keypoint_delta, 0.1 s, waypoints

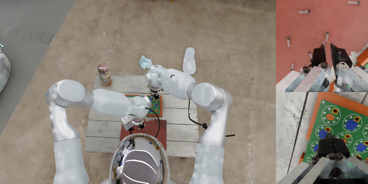R 82 1242 607, -2 100 8, 31 8 -95, 3. L -6 1257 432, 1 100 2, -53 -1 85, 10. Camera 1602, -1 89 46, 100 1 0

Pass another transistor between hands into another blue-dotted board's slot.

R501501500499500497496500506 L499504502502499494496499501
